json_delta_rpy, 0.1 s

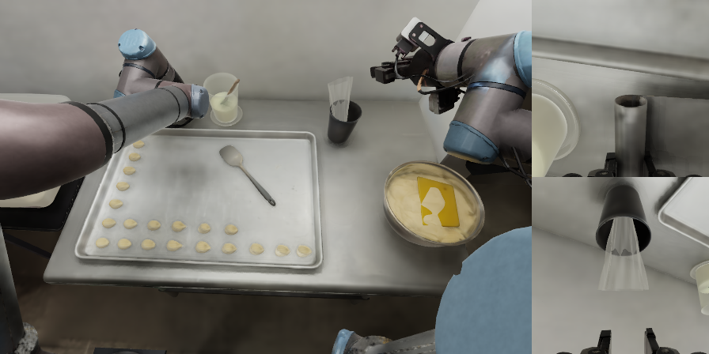R 662 -252 319, 70 41 -59, -50 87 1, 30. L 792 292 70, 36 -10 -93, -9 99 -14, 24. Camera 87 -8 752, 53 3 -85, 4 -100 -1

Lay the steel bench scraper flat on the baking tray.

{"left": {"position": {"x": -15.1, "y": -1.4, "z": 9.4}, "rotation": {"roll": 0.0, "pitch": 0.0, "yaw": -1.2}, "grip": 0.00}}
